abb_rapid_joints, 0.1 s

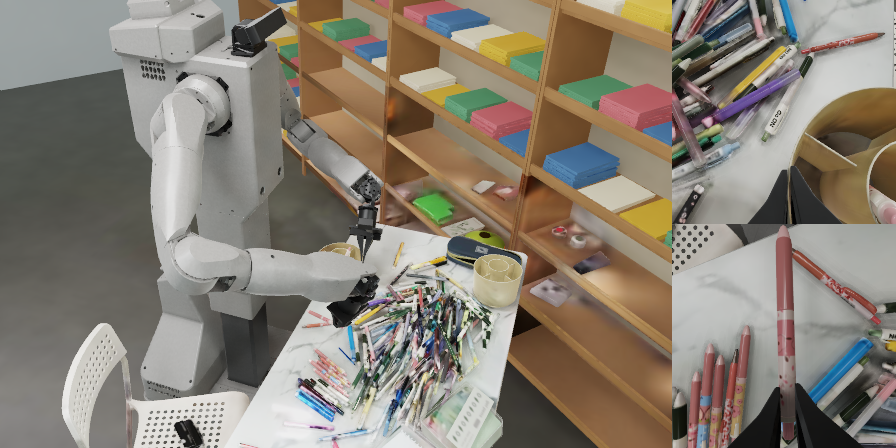R joints -54 -58 83 96 8 33 79, 437 -256 103, -38 13 -91, 35 94 -1, 9. L joints 3 37 -34 -111 1 36 49, 413 34 110, 13 -70 -70, -97 -23 5, 2. Camera 895 -1512 1341, -28 77 -56, 94 35 0
T_ROB_R: MoveAbsJ [-53.8,-57.8,83.2,96.0,7.8,33.3,79.0], vmax, fine, tool0;
T_ROB_R: g_MoveTo 9.1;
T_ROB_L: MoveAbsJ [2.5,37.4,-33.8,-111.3,1.3,35.9,49.0], vmax, fine, tool0;
T_ROB_L: g_MoveTo 2.1;

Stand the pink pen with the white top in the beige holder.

T_ROB_R: MoveAbsJ [-56.2,-60.9,82.4,110.0,19.2,30.6,79.2], vmax, fine, tool0;
T_ROB_R: g_MoveTo 0.0;
T_ROB_L: g_MoveTo 0.0;
